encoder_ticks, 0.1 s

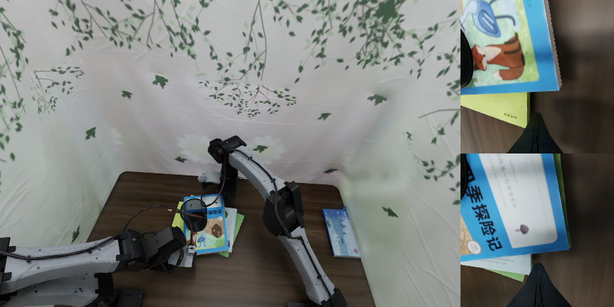R joints 39 145 143 -92 -8 -47, 349 -8 86, -13 7 -99, 99 -6 -14, 0. L joints -61 63 30 -35 -18 36, 154 150 52, 43 -15 -89, -90 2 -44, 0. Camera -112 -33 826, 68 2 -73, 6 -100 3
2490,3697,3680,1002,1956,1509,0,1356,2768,2387,1647,1844,2456,0

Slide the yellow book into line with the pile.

2482,3718,3660,1007,1955,1500,0,1389,2817,2390,1657,1856,2487,0
